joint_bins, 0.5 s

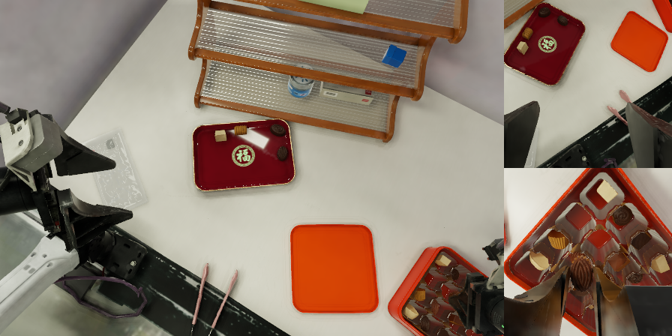R joints -21 89 65 -54 -22 -56, 288 -381 105, 33 28 -90, 59 -81 -3, 22. L joints -2 35 69 -68 35 5, 135 213 319, 71 -56 -44, -50 -83 24, 86. Camera 150 -2 761, 23 14 -96, 51 -86 0

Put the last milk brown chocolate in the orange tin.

128 127 127 129 129 128 48 128 128 128 128 128 128 255
